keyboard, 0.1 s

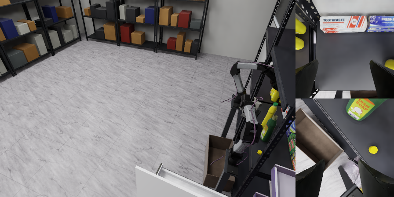R 815 1042 1069, 70 68 23, 45 -17 -88, 57. L 1191 966 1414, 76 55 -33, -41 1 -91, 87. Camera 1267, 0 61 79, 100 0 0

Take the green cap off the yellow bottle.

R> d5 r1 w4 x1
